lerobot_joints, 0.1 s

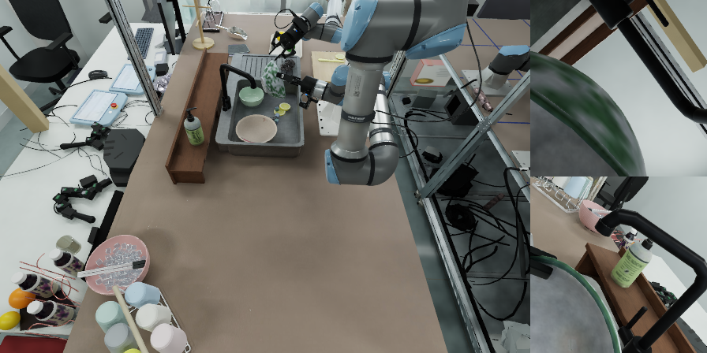R joints 12 -83 117 -21 61 -14, 375 -104 291, 65 66 -37, 72 -40 56, 35. L joints 2 -121 -116 -9 21 57, 347 35 278, 92 -38 8, 26 75 61, 9. Camera 378 1117 1003, 2 -58 -81, -100 -4 1
{"right_j1.pos": 11.8, "right_j2.pos": -82.5, "right_j3.pos": 116.7, "right_j4.pos": -21.3, "right_j5.pos": 60.9, "right_j6.pos": -14.3, "right_grip.pos": 40, "left_j1.pos": 2.1, "left_j2.pos": -120.5, "left_j3.pos": -115.7, "left_j4.pos": -8.9, "left_j5.pos": 21.2, "left_j6.pos": 56.8, "left_grip.pos": 10}

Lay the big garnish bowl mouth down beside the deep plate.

{"right_j1.pos": 12.5, "right_j2.pos": -84.7, "right_j3.pos": 120.3, "right_j4.pos": -22.8, "right_j5.pos": 61.6, "right_j6.pos": -14.2, "right_grip.pos": 40, "left_j1.pos": 2.1, "left_j2.pos": -120.5, "left_j3.pos": -115.7, "left_j4.pos": -8.9, "left_j5.pos": 21.2, "left_j6.pos": 56.8, "left_grip.pos": 0}
